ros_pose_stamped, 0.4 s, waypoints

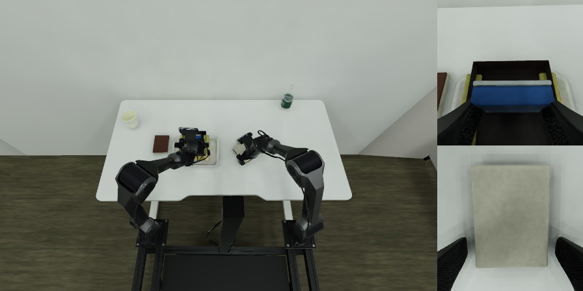R 360 -115 17, 19 12 -97, 54 -84 0, 99. L 394 152 112, 73 0 -68, 1 -100 1, 64. Camera -161 32 1033, 50 0 -87, 1 -100 1
right_pose: {position: {x: 0.3597, y: -0.1153, z: 0.0171}, orientation: {x: -0.954, y: -0.278, z: -0.111, w: 0.032}}
right_gripper: {position: 0.0988}
left_pose: {position: {x: 0.3939, y: 0.1524, z: 0.1121}, orientation: {x: 0.917, y: 0.006, z: 0.400, w: 0.003}}
left_gripper: {position: 0.0642}

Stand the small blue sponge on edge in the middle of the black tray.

right_pose: {position: {x: 0.3597, y: -0.1153, z: 0.0171}, orientation: {x: -0.953, y: -0.278, z: -0.113, w: 0.035}}
right_gripper: {position: 0.0427}
left_pose: {position: {x: 0.3937, y: 0.1533, z: 0.1112}, orientation: {x: 0.915, y: 0.005, z: 0.403, w: 0.001}}
left_gripper: {position: 0.0993}
